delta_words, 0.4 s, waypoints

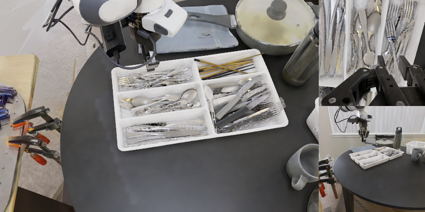R -38 590 430, 0 100 -1, -26 1 97, 28. Camera 766, -2 89 45, 100 2 0

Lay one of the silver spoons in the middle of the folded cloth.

R right 19 down 100 near 39 ccw 8 close 10
